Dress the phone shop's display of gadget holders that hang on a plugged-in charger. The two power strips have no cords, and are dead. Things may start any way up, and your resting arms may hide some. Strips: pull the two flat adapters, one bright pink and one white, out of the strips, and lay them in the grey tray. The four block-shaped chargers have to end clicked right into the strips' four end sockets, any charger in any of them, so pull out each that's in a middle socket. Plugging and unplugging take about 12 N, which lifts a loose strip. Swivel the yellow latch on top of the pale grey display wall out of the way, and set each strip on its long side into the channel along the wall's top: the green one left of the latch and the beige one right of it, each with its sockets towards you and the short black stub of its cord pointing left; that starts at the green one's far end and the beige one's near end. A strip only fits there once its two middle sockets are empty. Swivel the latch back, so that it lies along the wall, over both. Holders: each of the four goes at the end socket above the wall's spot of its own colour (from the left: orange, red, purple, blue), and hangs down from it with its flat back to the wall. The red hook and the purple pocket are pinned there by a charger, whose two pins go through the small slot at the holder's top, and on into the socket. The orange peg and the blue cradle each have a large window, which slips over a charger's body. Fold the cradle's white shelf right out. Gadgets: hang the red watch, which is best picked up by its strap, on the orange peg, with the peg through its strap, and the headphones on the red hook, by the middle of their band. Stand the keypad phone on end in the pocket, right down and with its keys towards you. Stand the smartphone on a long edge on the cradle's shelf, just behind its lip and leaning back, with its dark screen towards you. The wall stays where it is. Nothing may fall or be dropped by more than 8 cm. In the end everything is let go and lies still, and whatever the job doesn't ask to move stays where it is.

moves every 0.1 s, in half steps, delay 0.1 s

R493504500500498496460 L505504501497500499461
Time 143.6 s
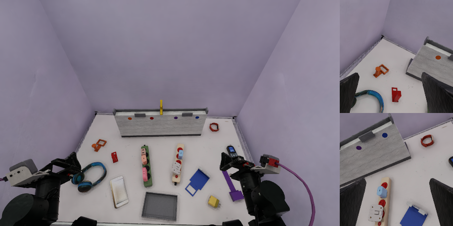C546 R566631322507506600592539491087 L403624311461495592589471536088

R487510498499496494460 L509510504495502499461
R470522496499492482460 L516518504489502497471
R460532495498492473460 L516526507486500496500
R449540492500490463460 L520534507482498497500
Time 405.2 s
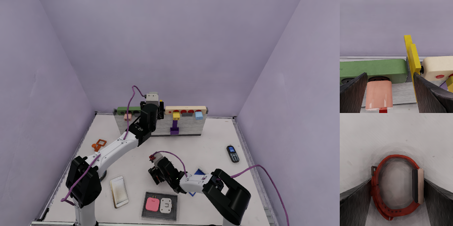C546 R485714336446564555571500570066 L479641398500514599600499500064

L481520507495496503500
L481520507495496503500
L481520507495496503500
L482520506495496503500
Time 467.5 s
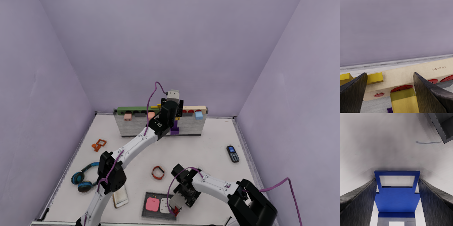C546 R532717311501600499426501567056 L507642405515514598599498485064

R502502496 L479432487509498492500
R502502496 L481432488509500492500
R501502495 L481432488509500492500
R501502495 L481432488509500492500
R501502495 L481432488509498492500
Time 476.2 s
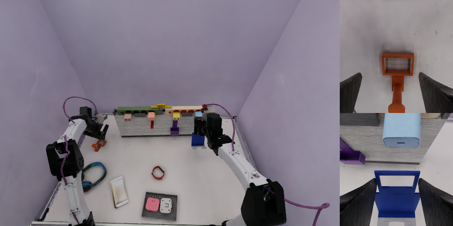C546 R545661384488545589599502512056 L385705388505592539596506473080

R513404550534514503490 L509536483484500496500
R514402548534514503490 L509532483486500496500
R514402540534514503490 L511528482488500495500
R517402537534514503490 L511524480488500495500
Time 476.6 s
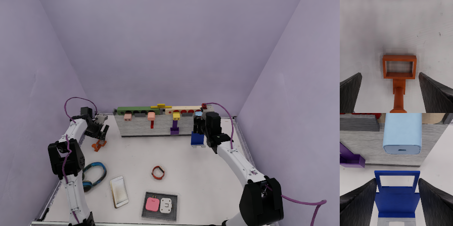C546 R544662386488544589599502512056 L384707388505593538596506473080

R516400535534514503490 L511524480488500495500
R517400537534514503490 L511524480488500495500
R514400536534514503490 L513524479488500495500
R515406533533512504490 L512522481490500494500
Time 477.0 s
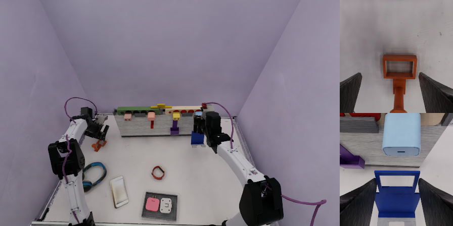C546 R544660387489543590599502511056 L384707388505593537596506473080

R511428524525510504490 L512518484490500494500
R508458514515506503490 L508514486493500495500
R503476505508502502490 L507508492
R500484500 L503500498
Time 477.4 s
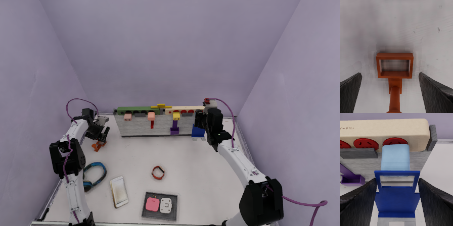C546 R546651391493533594600502507056 L385710386506594532596503472080

R499490498 L504496502
R498494497 L502496503
R498494497 L502496503
R498496497 L502496503
R498496497 L502496503
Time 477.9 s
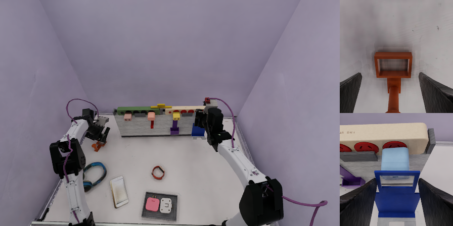C546 R546650391493531595600502507056 L385710385507595532596503472080

R498496497 L499496503
R498496497 L499496503
R498496497 L499496503
R498496497 L499496503
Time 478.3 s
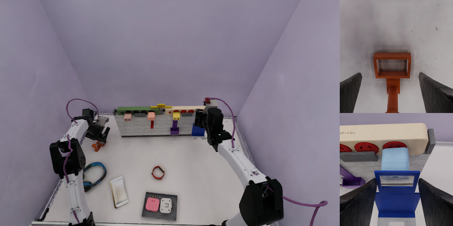C546 R546650391493531595600503507056 L386710385507595532596502472080

L498496501
L498498501
R499504498 L499496503
R499504498 L499498503
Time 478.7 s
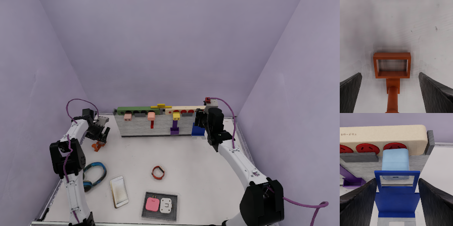C546 R546649391493530595600503507056 L386710385507595532596502472080

R500504500 L498498501
R500504500 L497498502
R499504503499500498490 L499498503
R499504503
R499504505498500497490
R499506505
R499508505
R500514507497500495490
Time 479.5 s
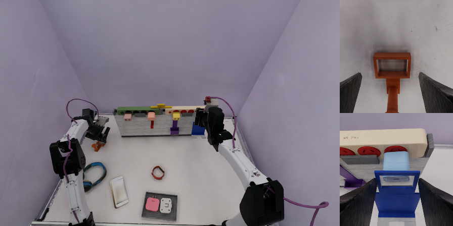C546 R546647391492529595600503507056 L386710385507595532596502472080

R500518507496500493490
R501520509496500493490
R501520509495500491490
R500528512493500492490
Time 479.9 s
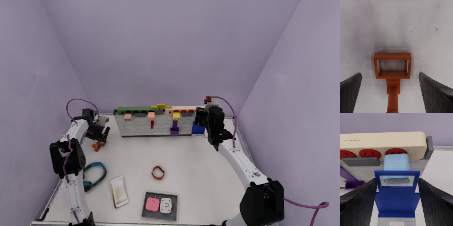C546 R546646391492528596600503507056 L386710386507594532596502472080

R500536512491500492490
R500546512489500493490
R498556513486500492490
R499564514486500492490
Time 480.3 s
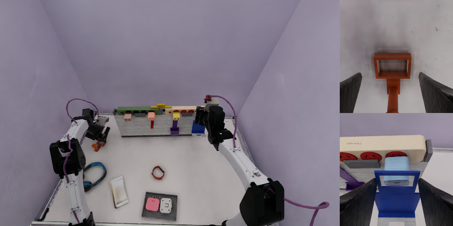C546 R545645391492528596600503507056 L386710386507594532596502472080

R499560514486500492490
R498558513486500492490
R498558513488500491490
R498558513488500491490
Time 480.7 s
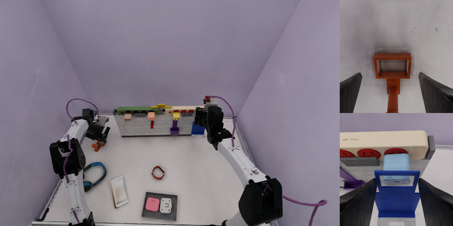C546 R545648392492530595600502507056 L386710386507594532596502472080

R500554512488500491490
R499548510489500493490
R500544512499500494490
R499540514508500493490
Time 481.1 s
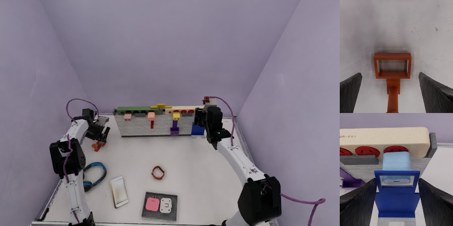C546 R545650393493532595600502507056 L386710386507594532596502472080

R499540522520500495490
R500546523529500495490
R500544523532500495490
R498524529535500496490
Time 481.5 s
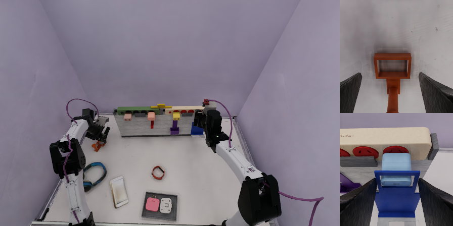C546 R545653394492524597600502508056 L386710386507594532596502472080

R497512532533502497490
R497520527525502495490
R499518526523502496490
R500518523520502495490
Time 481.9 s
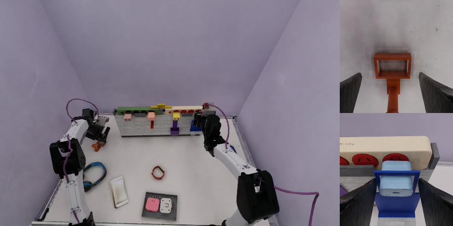C546 R545653397492511599600501508056 L386710386507594532596502472080

R500516523519502496490
R501514522516502495490
R500512521514502496490
R502512515511502496490
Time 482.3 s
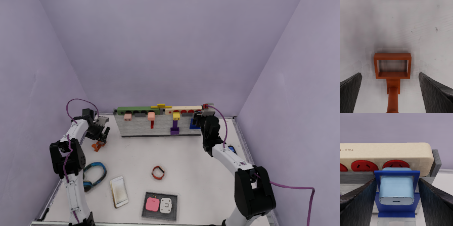C546 R545653400492505600600500508056 L386710386507594532596502472080

R502512511510502497490
R502512508507502496490
R502512508507502496490
R502512508507502496490
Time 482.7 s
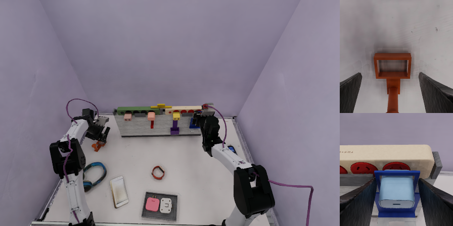C546 R545653401492503600600500508056 L386710386507594532596502472080

R502512508507502496490
R503512505505502497490
R504512502
R502510499
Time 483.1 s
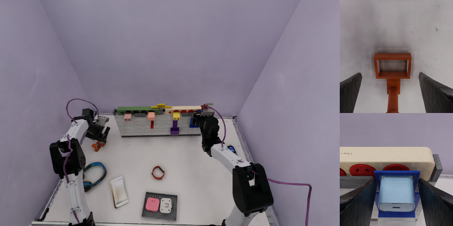C546 R545653402492500600600499508056 L386710386507594532596502472080

R502510499
R502510499
R502510499
R502510499
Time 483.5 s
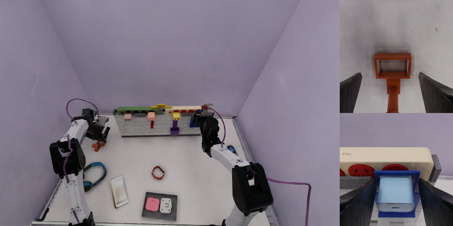C546 R545653402493499600600499507056 L386710386507594532596502472080

R502510499
R500510500
R500510500
R500510500
R500510500
R500510500
R500508500
R502508499
R499508498
R499508498
R500508500
R500506500
R500504500
hold
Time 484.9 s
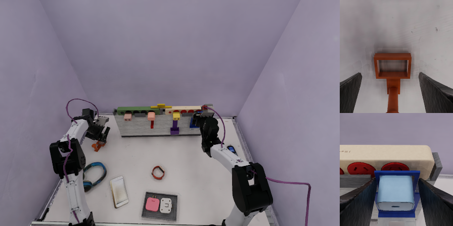C546 R545653402493500600600498507056 L386710386507594532596502472080

hold
L501508497
L503516494499498498500
L503516494
L504524491
L505530488494500497500
